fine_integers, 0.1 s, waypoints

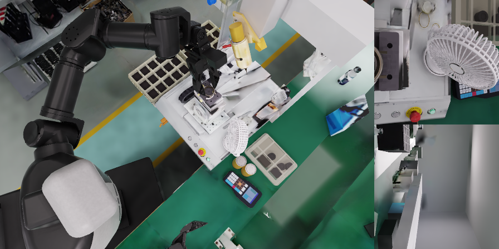R 388 -239 369, 98 11 14, 11 -99 0, 92. L 550 259 429, 15 -43 -89, -94 -33 0, 45. Camera 335 -94 1227, 10 30 -95, 94 -33 0
38812,-23917,36875,-20074,-1162,-23076,9240,54969,25852,42899,22946,-16300,5556,4467

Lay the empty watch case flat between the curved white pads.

38818,-23955,36861,-20075,-1170,-23067,9240,55143,26336,42863,22967,-16053,5655,3236
